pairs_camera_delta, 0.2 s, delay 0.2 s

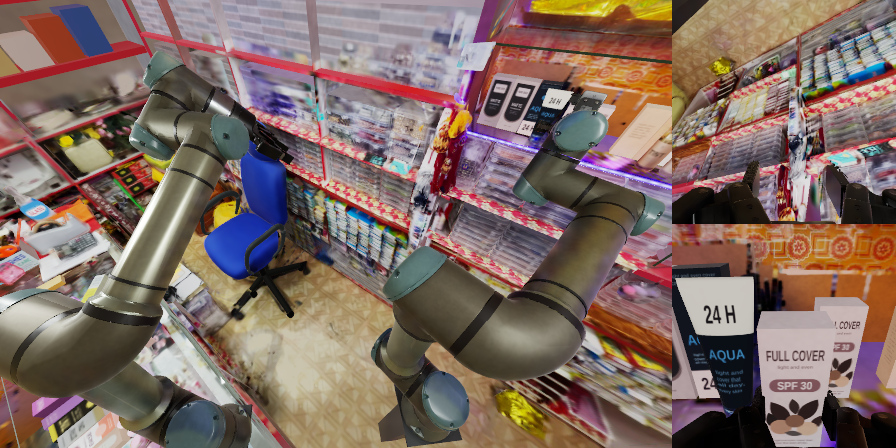R 641 -255 712, 60 -26 76, 77 45 -45, 46. L -136 -192 693, 68 34 64, -33 -64 69, 57. Camera 980, -3 -67 -74

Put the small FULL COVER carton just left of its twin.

R: position x=+7 y=-5 z=+10 grip=-10 | L: position x=+0 y=+0 z=+0 rotation rx=+0.0 ry=+0.1 rz=+0.0 grip=+1
